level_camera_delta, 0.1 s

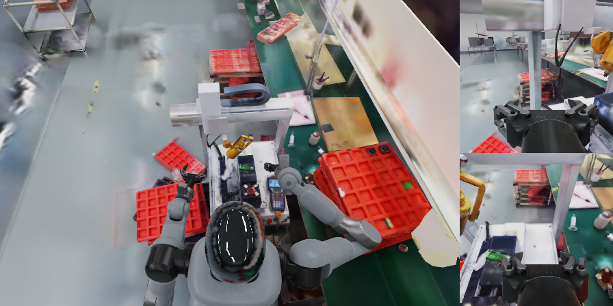R 216 1176 682, -4 72 69, 100 0 6, 77. L -184 1226 702, 20 26 95, 98 0 -20, 102. Camera 1407, -1 85 53, 100 1 0

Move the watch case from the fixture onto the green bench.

R454500456490499500489
